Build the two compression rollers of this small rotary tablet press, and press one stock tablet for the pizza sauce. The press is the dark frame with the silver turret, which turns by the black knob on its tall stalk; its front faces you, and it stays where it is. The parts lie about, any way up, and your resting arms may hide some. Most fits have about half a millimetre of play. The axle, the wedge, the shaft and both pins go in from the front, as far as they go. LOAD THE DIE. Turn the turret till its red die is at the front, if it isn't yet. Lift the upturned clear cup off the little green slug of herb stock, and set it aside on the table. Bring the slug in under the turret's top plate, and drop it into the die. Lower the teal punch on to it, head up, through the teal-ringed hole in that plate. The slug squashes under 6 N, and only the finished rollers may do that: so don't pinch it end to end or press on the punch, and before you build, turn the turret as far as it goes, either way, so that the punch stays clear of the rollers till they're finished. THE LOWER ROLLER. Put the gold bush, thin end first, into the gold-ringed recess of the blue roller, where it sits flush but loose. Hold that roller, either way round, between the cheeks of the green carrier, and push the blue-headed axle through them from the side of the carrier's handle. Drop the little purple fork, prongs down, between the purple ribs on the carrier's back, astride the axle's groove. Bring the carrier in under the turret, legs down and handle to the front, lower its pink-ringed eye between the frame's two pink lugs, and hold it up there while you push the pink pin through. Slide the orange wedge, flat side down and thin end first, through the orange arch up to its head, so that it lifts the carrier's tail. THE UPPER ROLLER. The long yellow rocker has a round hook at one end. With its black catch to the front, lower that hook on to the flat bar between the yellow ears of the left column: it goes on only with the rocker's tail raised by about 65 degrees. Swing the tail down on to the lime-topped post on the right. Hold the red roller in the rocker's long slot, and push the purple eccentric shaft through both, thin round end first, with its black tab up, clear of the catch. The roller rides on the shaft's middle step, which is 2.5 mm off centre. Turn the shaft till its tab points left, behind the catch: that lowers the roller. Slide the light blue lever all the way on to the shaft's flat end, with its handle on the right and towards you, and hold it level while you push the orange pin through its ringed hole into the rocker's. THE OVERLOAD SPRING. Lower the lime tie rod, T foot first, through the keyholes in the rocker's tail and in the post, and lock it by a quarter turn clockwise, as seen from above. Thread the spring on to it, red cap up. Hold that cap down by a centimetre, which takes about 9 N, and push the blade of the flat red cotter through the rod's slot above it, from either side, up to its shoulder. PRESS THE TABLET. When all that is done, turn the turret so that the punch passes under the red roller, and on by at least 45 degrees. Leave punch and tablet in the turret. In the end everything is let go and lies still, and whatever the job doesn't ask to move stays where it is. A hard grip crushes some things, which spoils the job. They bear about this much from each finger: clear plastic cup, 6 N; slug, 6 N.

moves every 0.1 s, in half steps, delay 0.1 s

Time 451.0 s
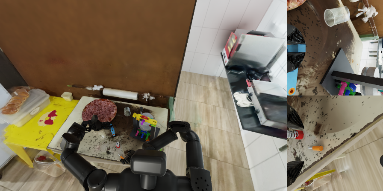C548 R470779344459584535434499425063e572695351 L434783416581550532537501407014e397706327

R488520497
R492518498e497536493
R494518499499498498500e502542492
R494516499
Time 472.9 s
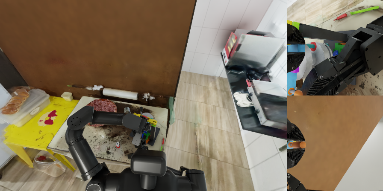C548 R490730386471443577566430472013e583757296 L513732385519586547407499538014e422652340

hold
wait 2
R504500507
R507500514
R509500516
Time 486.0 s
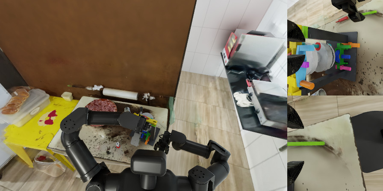C548 R542785356497600501407497537063e621717318 L511722380518586548407499537025e418648336

R502504500e494486517
Re499484512
R505500503
hold
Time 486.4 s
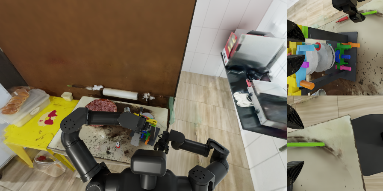C548 R542786356499600500407499536063e621716320 L511722380518586548407499537025e418648336

hold
hold
R500522500498500500473
R500538500496498499473
R499536496496498499479
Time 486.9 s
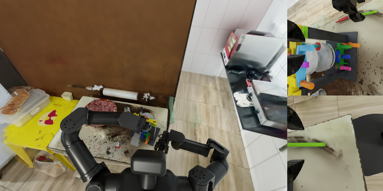C548 R543788356499600500407499536051e620716320 L511722380518586548407499537025e418648336

R499528498498500500492
R499526498
R499526498
R497516497e498494508
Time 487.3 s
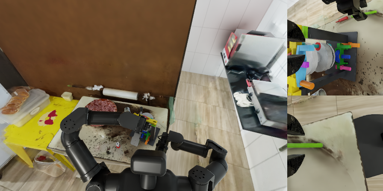C548 R543794356500600499407500537037e619718320 L511722380518586548407499537025e418648336

R497514497e498492508
R500512500
R500514500
R498516500
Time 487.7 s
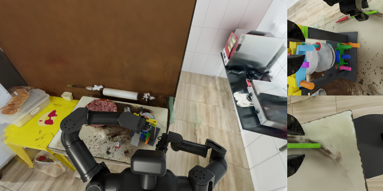C548 R543797356500600498407500536037e619717320 L511722380518586548407499537025e418648336

R497516497
R497510497500498500464
R498504500500498500464
R498500500500498500474
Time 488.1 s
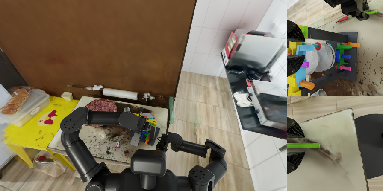C548 R543799356500600499407500536018e619718320 L511722380518586548407499537025e418648336

R498500500500500500492
R498500500500500500492
R498500500500500500492
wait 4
R498492500 L505490505499504496500
R498484500 L507480512498508491500
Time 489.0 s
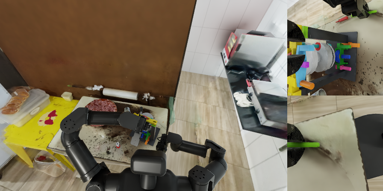C548 R543799356500600499407500536010e619718321 L512722380519586547407500538025e418648336

R500476502 L508474518498508489500
R501474504 L508474518500508490500
R503476505 L509476516501510488500
R501484502 L506486512500506492500
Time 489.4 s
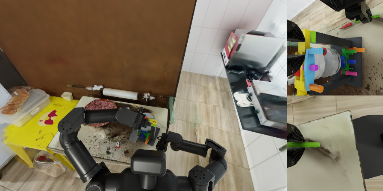C548 R542795355500600498407501536010e619717321 L514717383528585545411506544025e416649335

R501482504 L503486513497506493500
R501478502 L509482512498508491500
R501476504 L508476518500508490500
R501476504e507478506 L509476516498510489500
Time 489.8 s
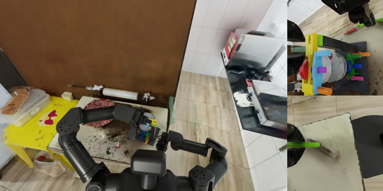C548 R542792355500600498407501536010e620716321 L515713385536583543414512549025e414650334

R503476505e506476508 L508476518499508487500
R505484505 L503484513500504492500
R504494501 L504486509499506494500
R502498499 L507482512498508491500
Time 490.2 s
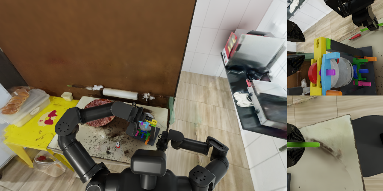C548 R542788356500600499407500536010e620713322 L517709387544580540418517554025e413651334

L508478518498508489500
L506478518499508487500
L506476518499510487500
Re503486507 L503486513499506494500
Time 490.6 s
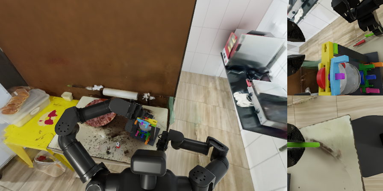C548 R542788356500600499407500536010e620712322 L519704390553577536424524560025e413652334

Re503484507 L505486513499504494500
L508484510498508491500
L507480514498508489500
L507482514500508492500
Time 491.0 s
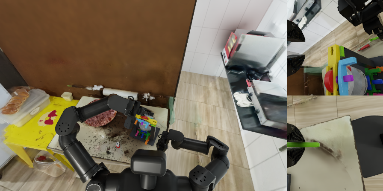C548 R542788356500600499407500536010e621711323 L521700392559574533428529564025e413653335

L506484512499506494500
L506486512497506493500
L504490509499504494500
L502492509499504496500
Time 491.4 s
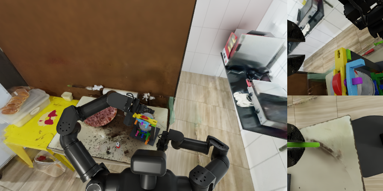C548 R542788356500600499407500536010e621711323 L522697395564571530433532567025e414653336

L504492507499504494500
Re501488506 L504492509499504494500
Re501486506 L503492507499504496500
L500492508499502498500
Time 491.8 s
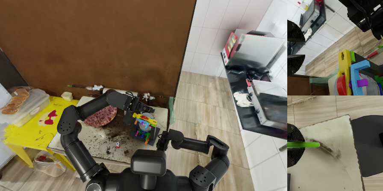C548 R542788356500600499407500536010e621710323 L523695396568568528437535569025e414654337

L503494505499504498500
L503496505499504496500
L501496504
L501498504
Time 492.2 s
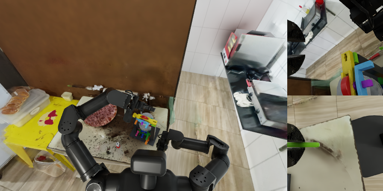C548 R542788356500600499407500536010e621709324 L524693397570567526439536571025e415654337

L501496504499502498500
L501496502
L501498504499502498500
L501498502
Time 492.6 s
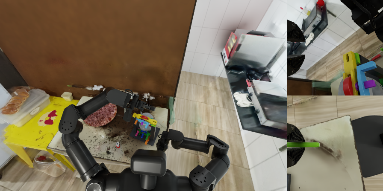C548 R542788356500600499407500536010e621709324 L524692397571566525441538571025e416654338

L501498504500502498500
L501498504
L501498502499502498500
L501498502
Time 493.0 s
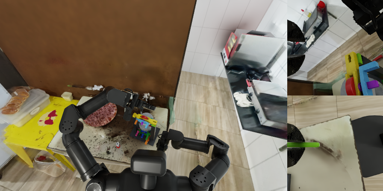C548 R542788356500600499407500536010e621709324 L525691398573564524442538572025e416654338

Re501490504 L501498504499502498500
Re501488506 L501498502
hold
hold
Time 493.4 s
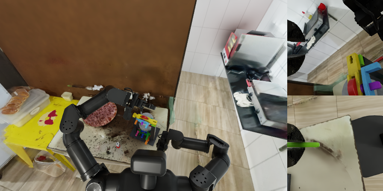C548 R542788356500600499407500536010e621708324 L525690398574564523443539572025e416655338

hold
hold
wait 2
R496468507493510513492
R493434513484518523492
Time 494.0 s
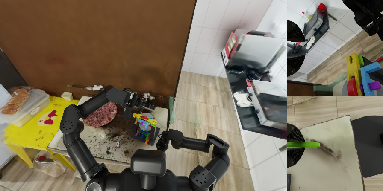C548 R542787355498600497407499537010e621707324 L525690398574564523443540572025e417655339

R497416530486524525492
R493416529486524525492
R496418528486524525492
R496420528488524526492
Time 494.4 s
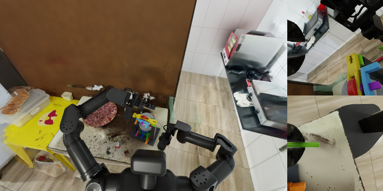C548 R540772358478597485415489552010e626702320 L525690398574564523443540572025e417655339

R496422528488526526492
R494426527488526526492
R496430528488528524492
R496432528488530524492e516498477
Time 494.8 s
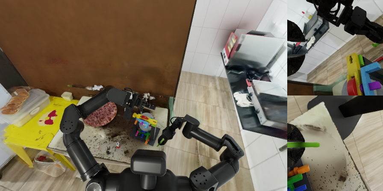C548 R538756362457589481429480568010e629699316 L525690398574564523443540572025e417655339

R494432527490530524492e514500475
R494436527490530524492
R494436527491532522492
R494434527493532523492
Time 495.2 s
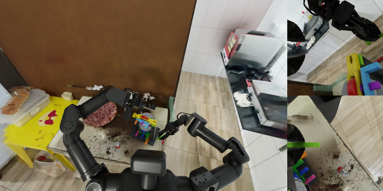C548 R536742367439578486450476583010e632698312 L525690398574564523443540572025e417655339

R492432527495530523492
R491432531497530522492
R491434531497530524492
R490432533498530526492
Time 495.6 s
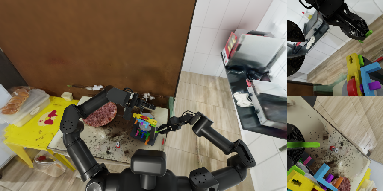C548 R534728373424565498475473593010e635695307 L525690398574564523443540572025e417655339

R492436535500528527492
R490438533500524529492
R491446531497522530492
R491452531499520533492
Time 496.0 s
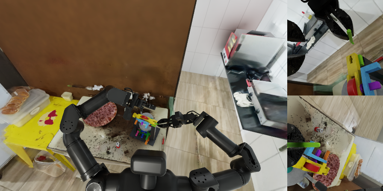C548 R531715380413548513499472596010e637694302 L525690398574564523443540572025e417655339

R493462531496518534492
R494472527494516536492e501524488
R494486525492516535492e498530489
R493494523492514535492
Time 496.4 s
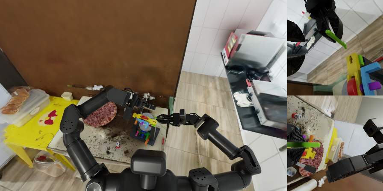C548 R529707386406526524518477596010e638696300 L525690398574564523443540572025e417655339

R495502513495508521492
R497508512494508519492
R495504513493508523492
R495512511491508522492
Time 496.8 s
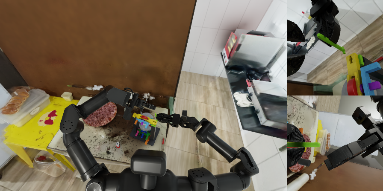C548 R529706389405509530529485595010e638700298 L525690398574564523443540572025e417655339

R495510511493508521492
R495510511493508521492
R493510511491508522492
R496508507494506515492
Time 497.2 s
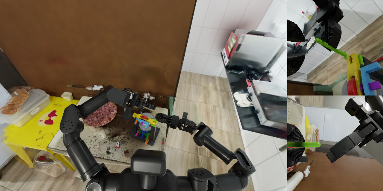C548 R528707392407496536536495593010e637704298 L525690398574564523443540572025e417655339

R497506503499502506492
hold
hold
hold
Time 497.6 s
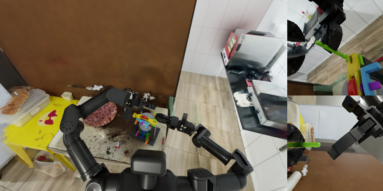C548 R527708393408493538538498592010e636706298 L525690398574564523443540572025e417655339

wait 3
R500506500498500501492
R502512499497502503492
R502516499495502505492
R502514500
R501508502
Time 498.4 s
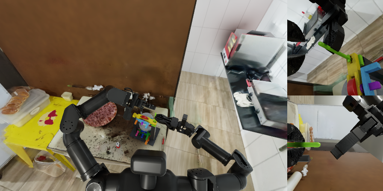C548 R528710392408492539539500592010e636707298 L525690398574564523443540572025e417655339

hold
hold
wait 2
R500502498
hold
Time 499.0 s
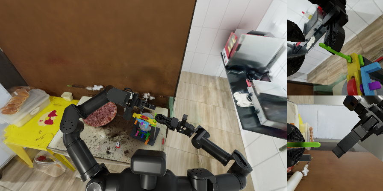C548 R528711393408491539539501592010e636708298 L525690398574564523443540572025e417655339

R500506500
R500508500
R500512500
R500514500
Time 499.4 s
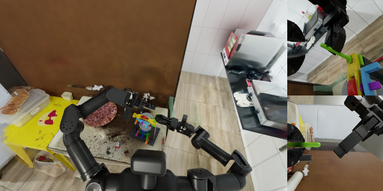C548 R528712393408491539539501592010e636708298 L525690398574564523443540572025e417655339

R500514500
R500514500
R500510500
R500504500
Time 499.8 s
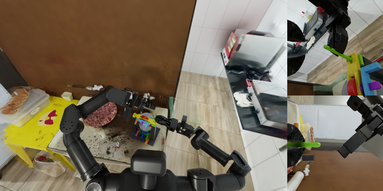C548 R528714393408491539539501592010e635709298 L525690398574564523443540572025e417655339

hold
hold
R497502495502504500492
R496502491502510499492
R497504487499506498492
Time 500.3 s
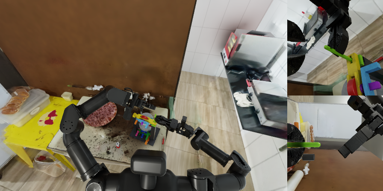C548 R528714393409491541541500591010e635709298 L525690398574564523443540572025e417655339

R497504487
R499504496
hold
hold
